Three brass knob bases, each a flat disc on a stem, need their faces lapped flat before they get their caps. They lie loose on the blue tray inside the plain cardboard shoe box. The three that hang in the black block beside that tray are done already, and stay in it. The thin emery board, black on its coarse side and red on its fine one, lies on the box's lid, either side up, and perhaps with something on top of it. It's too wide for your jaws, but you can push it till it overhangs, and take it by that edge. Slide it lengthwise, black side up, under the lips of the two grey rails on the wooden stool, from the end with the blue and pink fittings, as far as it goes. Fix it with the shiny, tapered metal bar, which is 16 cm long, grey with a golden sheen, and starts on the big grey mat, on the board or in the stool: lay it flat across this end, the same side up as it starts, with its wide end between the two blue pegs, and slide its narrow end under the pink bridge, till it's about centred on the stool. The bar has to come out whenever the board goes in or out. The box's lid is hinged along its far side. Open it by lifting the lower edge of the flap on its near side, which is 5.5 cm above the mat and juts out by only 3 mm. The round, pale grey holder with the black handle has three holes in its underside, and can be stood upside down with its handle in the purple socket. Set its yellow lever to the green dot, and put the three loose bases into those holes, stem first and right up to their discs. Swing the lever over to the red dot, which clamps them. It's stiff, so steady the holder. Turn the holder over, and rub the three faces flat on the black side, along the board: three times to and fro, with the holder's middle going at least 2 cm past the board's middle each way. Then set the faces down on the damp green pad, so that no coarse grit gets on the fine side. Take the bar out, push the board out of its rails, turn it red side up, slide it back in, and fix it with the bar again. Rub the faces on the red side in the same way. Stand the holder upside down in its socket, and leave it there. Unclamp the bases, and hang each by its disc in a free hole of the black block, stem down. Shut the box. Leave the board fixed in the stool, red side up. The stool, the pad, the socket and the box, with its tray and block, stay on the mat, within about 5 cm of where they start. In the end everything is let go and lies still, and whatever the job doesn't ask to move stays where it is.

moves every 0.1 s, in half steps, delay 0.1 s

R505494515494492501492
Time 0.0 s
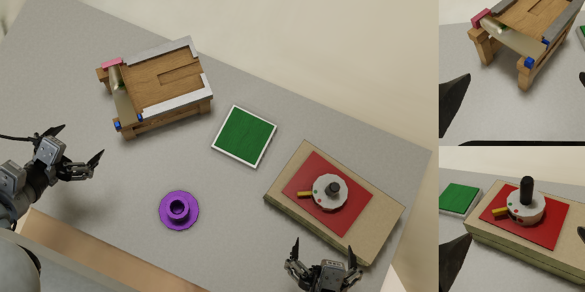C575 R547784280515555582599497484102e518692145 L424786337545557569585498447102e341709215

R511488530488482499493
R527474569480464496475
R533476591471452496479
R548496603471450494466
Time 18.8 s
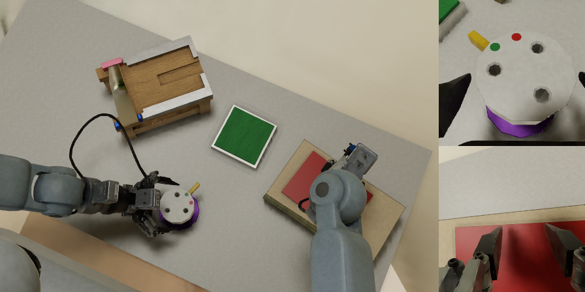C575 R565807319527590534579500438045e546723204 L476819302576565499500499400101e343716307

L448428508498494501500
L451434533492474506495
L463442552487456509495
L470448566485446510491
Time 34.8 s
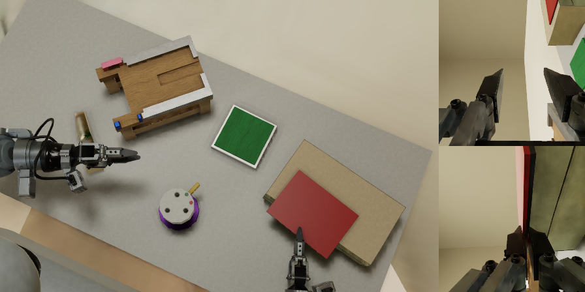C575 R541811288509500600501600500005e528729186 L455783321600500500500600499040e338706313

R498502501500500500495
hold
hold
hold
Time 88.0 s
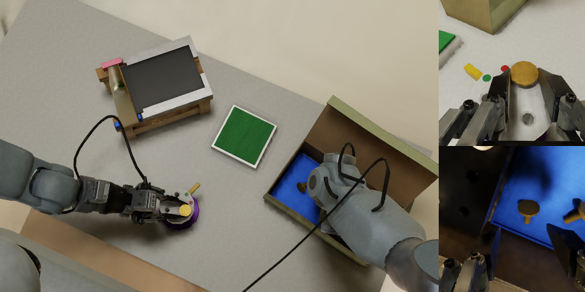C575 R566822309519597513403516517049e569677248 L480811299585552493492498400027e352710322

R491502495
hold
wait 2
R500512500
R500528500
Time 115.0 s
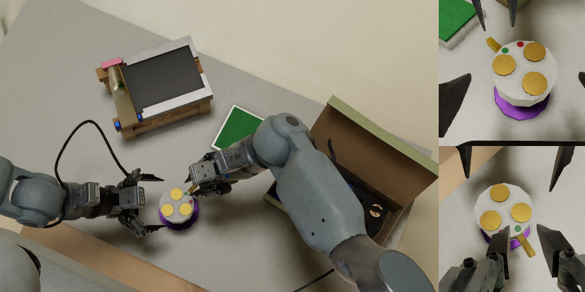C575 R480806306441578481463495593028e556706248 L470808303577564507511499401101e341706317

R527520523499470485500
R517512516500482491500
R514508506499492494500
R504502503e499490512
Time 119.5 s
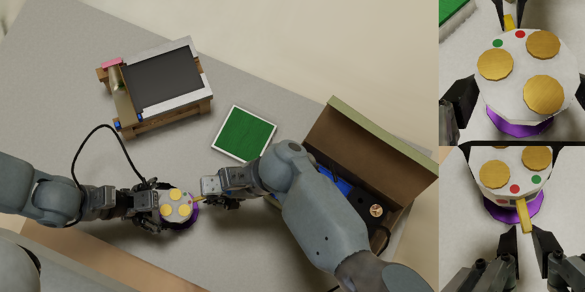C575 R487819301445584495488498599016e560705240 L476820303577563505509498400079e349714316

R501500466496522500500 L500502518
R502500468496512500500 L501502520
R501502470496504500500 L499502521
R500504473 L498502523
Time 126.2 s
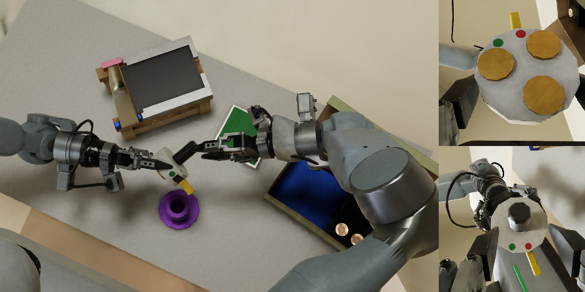C575 R482772321407537500537593495052e553668278 L476775312598494481511596526079e350707323

R453514501501498502482e477508522 L498504492
R468508498501498502482e477502522 L498504492
R487506497500500500460 L499502494
R498502496500500500461 L500502496
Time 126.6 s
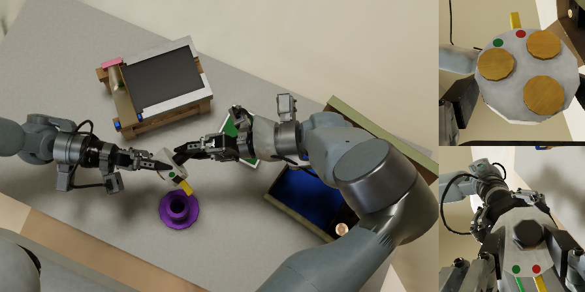C575 R474774322407536500536593496033e550670282 L476776312598494481511596526079e350707323

R501502497500500500472
R499500498500500500476
R499500498500500500476
R499500498500500500476
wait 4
L500500500500500500523
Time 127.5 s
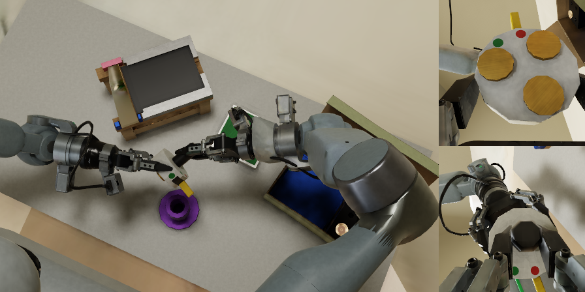C575 R474775321407536500536593495024e550670282 L476776311598494481511596526079e350707323

L500500500500500500522
L500500500500500500520
L500500500500500500507
hold
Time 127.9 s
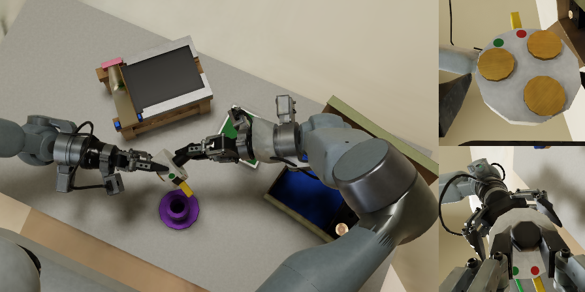C575 R474775321407536500536593496024e550670282 L476776311598494481511596526100e350707323

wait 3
R501498502 L480502505
L461504508
R486506540516500479490 L429512519499498507500
R471512577533502457490 L410514526497498513500
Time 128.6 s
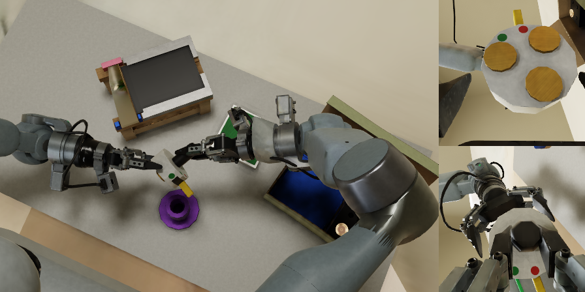C575 R473776322408540501540592497024e549668282 L471775313598494481511596526101e348705323

R456498597541500451490 L416514548488494530494
R452494588537500453490 L437518567484490548494
R452500584537500453490 L448506581482488554489
R454502583537498453490e474470519 L454504578479488557493
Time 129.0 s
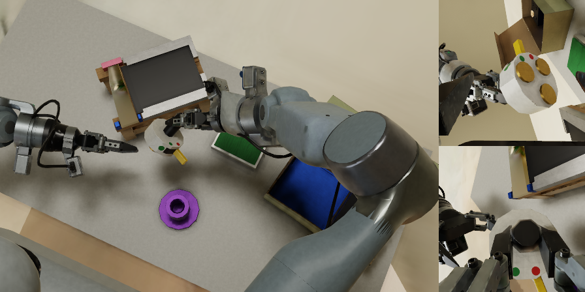C575 R466780343432570520573565521024e543653288 L454782327596525487477596514094e335690322

R454502583536500451490e472490520 L455502580477488558489e455428486
R447498588538502455490 L458500583479488557493e470446488
R444500585538498455490 L458500587482486558489
R453504586536498451490e432532542 L456500588482488558493
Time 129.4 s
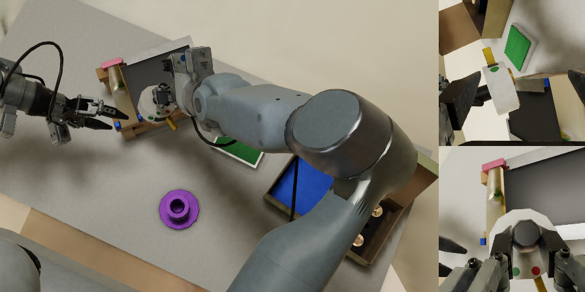C575 R459783359457582539589532532024e536651293 L445786341579560488439579495083e329678321

R464516571530500461490e454560529 L456502588481488556489
R463524556523502473490 L455504595482488558493
R481534529513502485490 L454508596481488561489
R492530511e512564492 L453508599481488561492
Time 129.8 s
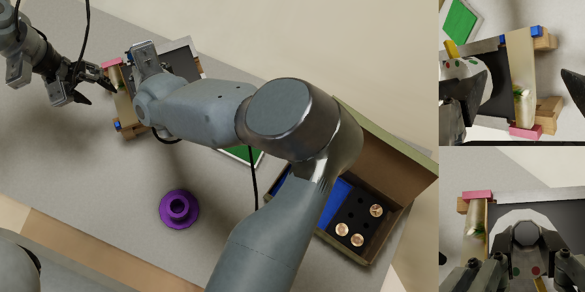C575 R453787371479581554593501536024e525659300 L435790357547586481412543477071e336676328

R505518506e530554483 L455510589484488553490
R503506505 L458510583487488546493
R497496508 L465508560492490533500
R501498506e522530485 L480504541496494520500
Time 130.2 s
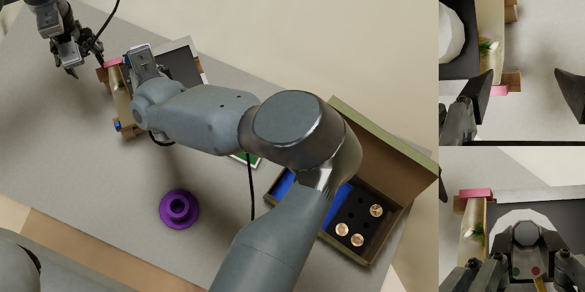C575 R452791372479581555594500535024e527668298 L427793372516594471405506468061e354677340

R503498505e522530485 L484504521498496510500
L495500509
L495498504
L497498504
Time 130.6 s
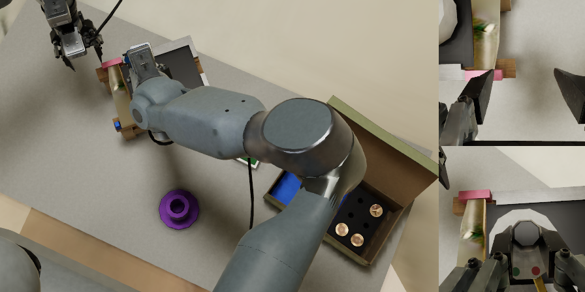C575 R452791372480581555594500535024e530671296 L426794375510595470406499466060e360678343

L497498504
L497498504
L497500504
hold
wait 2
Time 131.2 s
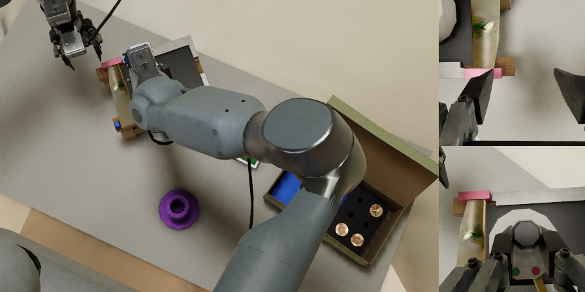C575 R452790373480581556594499535024e530672296 L425794376510595470406499466060e360678343

hold
R499508503503500501490
R496516506504500503490
R498518501e514544484
R499516498e517546480
R496512497
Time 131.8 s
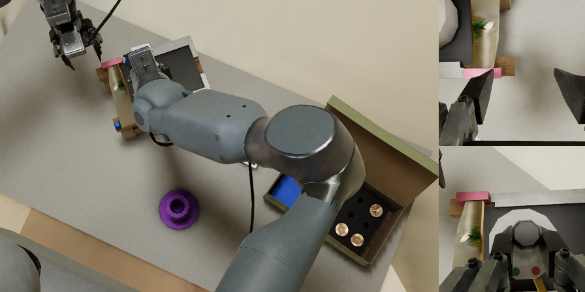C575 R452793374479579557594499535024e531676295 L425794376510595470406499466060e360678343

R496510497
R505510497e513526485
R513510498499498498490e517530480
R530510503
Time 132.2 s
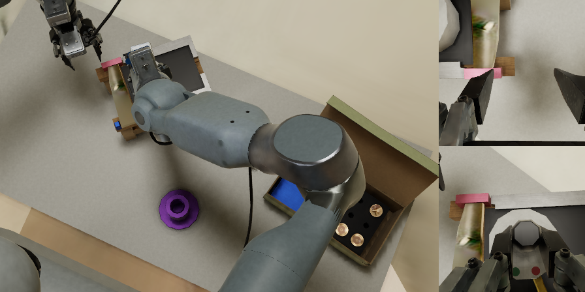C575 R452793375478579558593499536024e533680293 L425794376510595470406499466060e360678343

R544510507
R559510511
R564510513e530514474
R559510511e529520472
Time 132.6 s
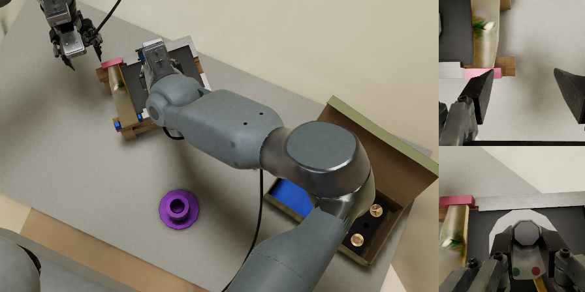C575 R459793377478579558593500536024e536681290 L425794376510595470406499466060e360678343

R550510511
R536510505
R530510501
R513508494
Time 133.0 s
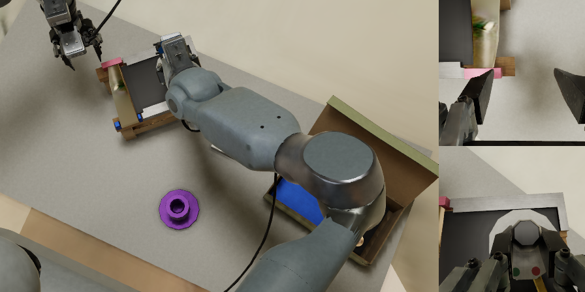C575 R467793380478579558594500535024e540683286 L425794376510595470406499466060e360678343

R497510490498500501490e505520488
R478510482e499528489
R459510476
R439510467
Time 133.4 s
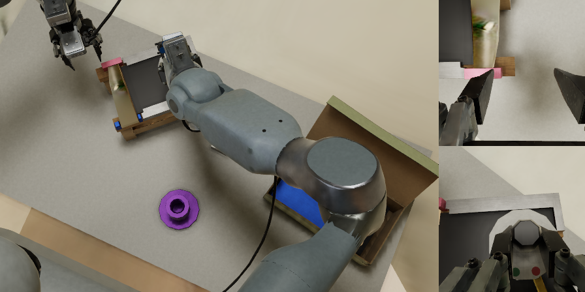C575 R467793380480578559594499534024e541685285 L425794376510595470406499466060e360678343

R428510462
R430510463e481536498
R437510466e483540493
R453510472
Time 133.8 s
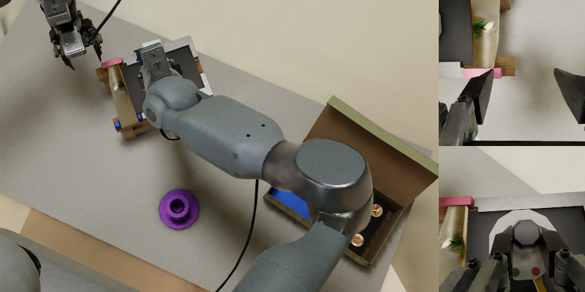C575 R456793377480578559594499534024e537689286 L425794376510595470406499466060e360678343

R464510476
R488510484
R498510487496498497490
R520510495e509510487
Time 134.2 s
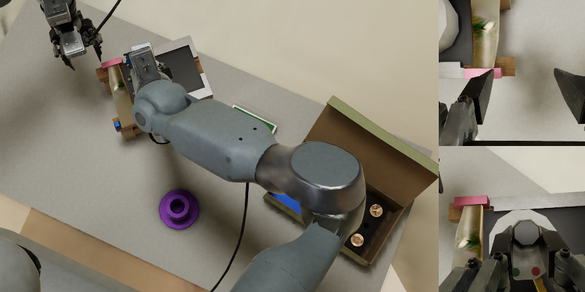C575 R452793375479578559594499535024e536692285 L425794376510595470406499466060e360678343

R538510504e518508482
R556510510
R565510515
R565510515
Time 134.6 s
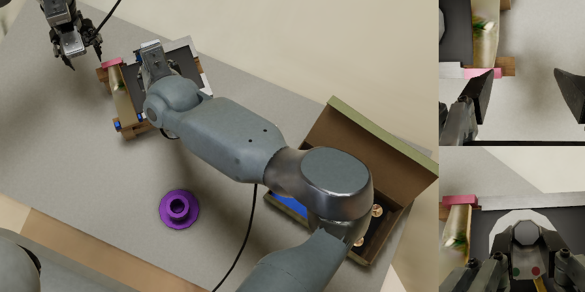C575 R458793377478578558593500536024e539692283 L425794376510595470406499466060e360678343

R560510513
R543510506
R532510502
R510510493497500499490
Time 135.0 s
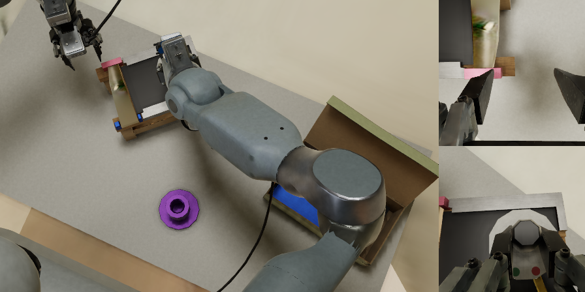C575 R467793380479578558594499535024e542690282 L425794376510595470406499466060e360678343

R497510490496500502490
R478510482
R459508476
R438510468
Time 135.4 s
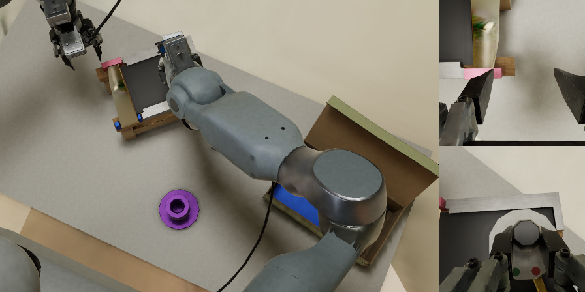C575 R467793380480579558594499534024e542691282 L425794376510595470406499466060e360678343

R426510463
R430510463
R437510466e479528499
R453510472e484526499
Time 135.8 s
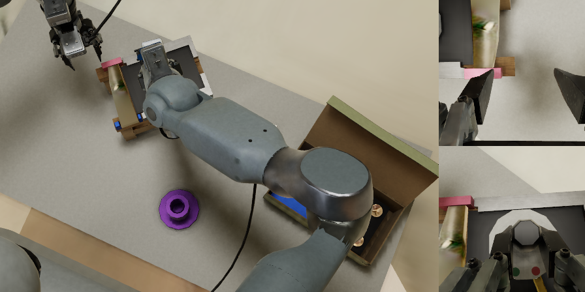C575 R456793376479578558594499534024e538693283 L425794376510595470406499466060e360678343

R464510476
R486510485497498499490
R497510488
R520510495
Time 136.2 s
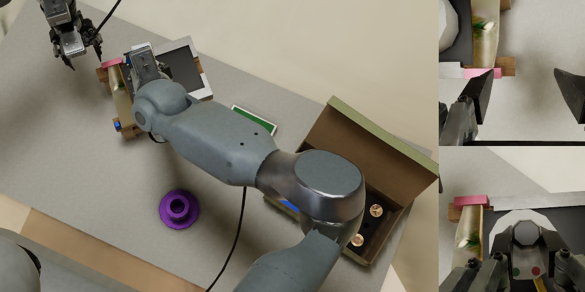C575 R452793375479578558594499534024e537696283 L425794376510595470406499466060e360678343

R537508502
R556510510
R566510517
R563510514
